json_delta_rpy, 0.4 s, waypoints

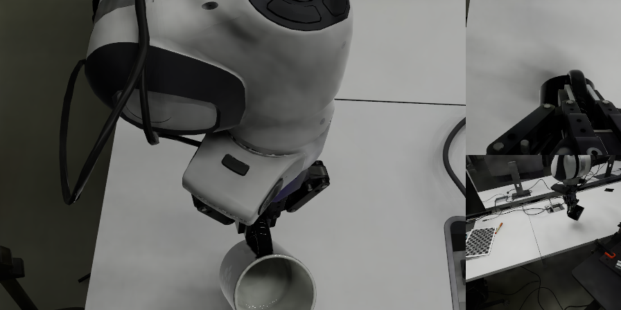R 484 -7 139, -4 5 -100, 100 -4 -4, 15. Camera 368 -336 806, 15 52 -84, 96 -27 0

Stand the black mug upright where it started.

{"arm": {"position": {"x": 1.7, "y": 34.3, "z": -48.8}, "rotation": {"roll": -29.4, "pitch": -0.4, "yaw": 0.3}, "grip": 0.00}}
